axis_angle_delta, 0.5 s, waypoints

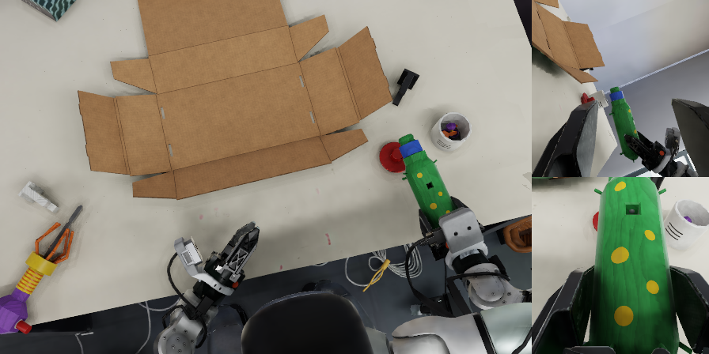R 194 -282 81, 88 0 -47, 11 -97 21, 50. L 227 23 100, 64 -74 21, -36 -5 93, 51. Camera 76 37 933, 27 -6 -96, -23 -97 0

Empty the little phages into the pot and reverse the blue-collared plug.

right position: 1.5 -10.8 -1.3; rotation: 0.32 0.13 -0.94 33.9; gripper: 0.8
left position: 0.0 0.0 0.0; gripper: 5.2
